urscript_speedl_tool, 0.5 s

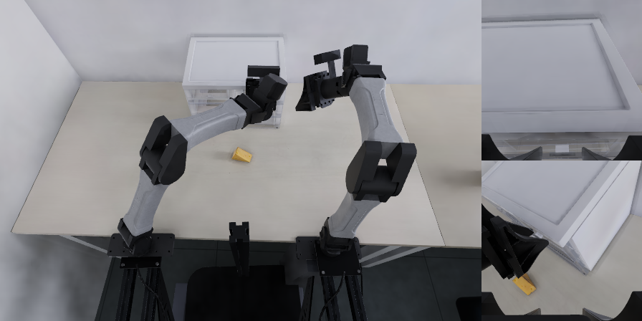R 187 663 561, -63 64 44, 74 34 58, 51. L 50 697 625, 3 43 90, 100 2 -4, 48. Camera 876, -2 87 48, 100 2 0

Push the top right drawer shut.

speedl(in_tool([0.001, 0.003, 0.001, 0.00, 0.00, 0.01]), a=5) # right
rq_move(80) # right
speedl(in_tool([0.001, 0.000, 0.000, 0.00, 0.00, 0.00]), a=5) # left
rq_move(92) # left
